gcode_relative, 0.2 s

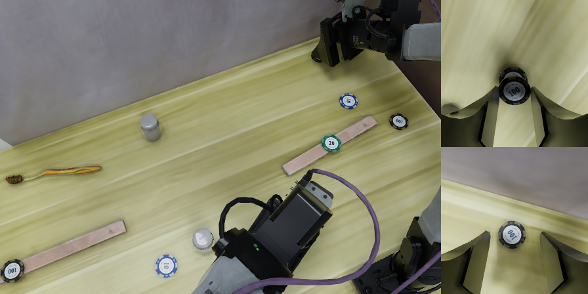R 485 -375 42, 79 23 -56, 27 -96 -1, 62. L 129 -50 42, 22 -42 -88, -88 -47 0, 39. Camera 56 80 702, 40 -18 -90, -41 -91 0

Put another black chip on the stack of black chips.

T1 G91 G1 X0.0 Y-0.2 Z-3.2 A0.0 B0.0 C0.0 S61.8
T2 G91 G1 X0.6 Y-0.2 Z-5.4 A0.0 B0.0 C0.0 S26.4
